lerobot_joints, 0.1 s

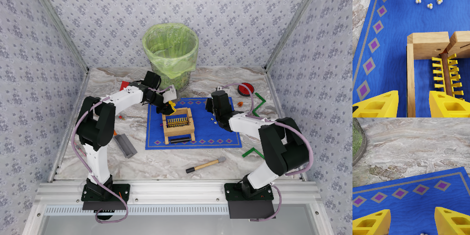R joints 22 94 45 10 20 24, 411 -196 103, 81 -4 -59, -13 -98 -12, 43. L joints -25 116 84 -30 38 50, 385 16 96, 7 -70 -71, -99 -11 1, 29. Camera -112 -2 853, 50 0 -87, 0 -100 -1
{"right_j1.pos": 22.0, "right_j2.pos": 93.6, "right_j3.pos": 44.6, "right_j4.pos": 10.2, "right_j5.pos": 19.9, "right_j6.pos": 24.0, "right_grip.pos": 46, "left_j1.pos": -25.0, "left_j2.pos": 116.3, "left_j3.pos": 83.5, "left_j4.pos": -30.0, "left_j5.pos": 38.0, "left_j6.pos": 49.5, "left_grip.pos": 31}

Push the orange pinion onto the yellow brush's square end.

{"right_j1.pos": 18.7, "right_j2.pos": 101.3, "right_j3.pos": 47.2, "right_j4.pos": 8.4, "right_j5.pos": 38.0, "right_j6.pos": 30.6, "right_grip.pos": 47, "left_j1.pos": -25.0, "left_j2.pos": 116.3, "left_j3.pos": 83.5, "left_j4.pos": -30.0, "left_j5.pos": 38.0, "left_j6.pos": 49.5, "left_grip.pos": 31}
